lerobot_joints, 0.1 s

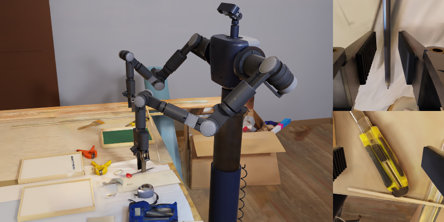R joints -57 64 88 -104 34 134 12, 458 -411 95, -1 2 -100, 0 -100 -2, 74. L joints -132 -100 126 -70 -18 109 -57, 578 208 27, 0 -1 -100, 30 -95 1, 25. Camera 992 1673 868, -32 -88 -34, -94 35 0
{"right_j1.pos": -56.8, "right_j2.pos": 63.7, "right_j3.pos": 88.1, "right_j4.pos": -103.8, "right_j5.pos": 34.3, "right_j6.pos": 134.5, "right_j7.pos": 11.9, "right_grip.pos": 99, "left_j1.pos": -131.7, "left_j2.pos": -99.6, "left_j3.pos": 125.6, "left_j4.pos": -70.2, "left_j5.pos": -18.1, "left_j6.pos": 108.8, "left_j7.pos": -56.7, "left_grip.pos": 33}

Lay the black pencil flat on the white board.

{"right_j1.pos": -56.8, "right_j2.pos": 63.7, "right_j3.pos": 88.1, "right_j4.pos": -103.8, "right_j5.pos": 34.3, "right_j6.pos": 134.5, "right_j7.pos": 11.9, "right_grip.pos": 99, "left_j1.pos": -132.2, "left_j2.pos": -97.7, "left_j3.pos": 128.8, "left_j4.pos": -70.3, "left_j5.pos": -21.4, "left_j6.pos": 107.4, "left_j7.pos": -58.7, "left_grip.pos": 36}
